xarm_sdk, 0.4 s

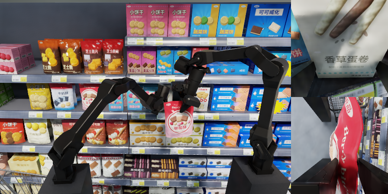R 218 -99 143, -1 33 -94, 100 -2 -2, 20. L 479 -69 33, 84 -33 -43, -37 -93 -1, 73. Camera -554 105 538, 92 -5 -39, -6 -100 0
right.set_servo_cartesian([218.5, -99.0, 142.5, -178.7, -19.4, 88.5])
right.set_gripper_position(198)
left.set_servo_cartesian([479.0, -69.0, 33.3, -178.5, -64.3, -23.0])
left.set_gripper_position(722)

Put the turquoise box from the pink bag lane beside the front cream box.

right.set_servo_cartesian([218.6, -98.9, 142.6, -178.7, -19.4, 88.5])
right.set_gripper_position(124)
left.set_servo_cartesian([474.1, -70.8, 31.7, -178.5, -64.3, -24.0])
left.set_gripper_position(713)
